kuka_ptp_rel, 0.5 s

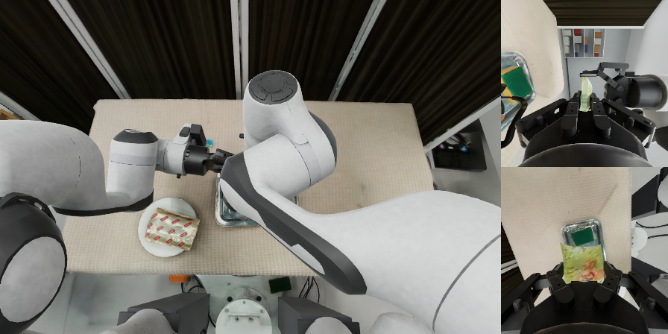R joints -117 12 144 -139 -10 128 84, 417 -50 234, -1 -1 -100, -99 11 1, 78. L joints 4 16 -5 -138 -85 89 19, 422 -13 237, -11 -99 0, -1 0 100, 16. Camera 172 -27 876, 37 1 -93, 4 -100 0

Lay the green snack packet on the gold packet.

R: PTP_REL {A1 -0.47, A2 1.65, A3 0.42, A4 0.85, A5 -0.81, A6 -2.28, A7 0.43}
R: GRIP(85.0)
L: PTP_REL {A1 0.07, A2 -0.33, A3 -0.07, A4 -0.36, A5 -0.07, A6 0.02, A7 -0.01}
L: GRIP(16.2)
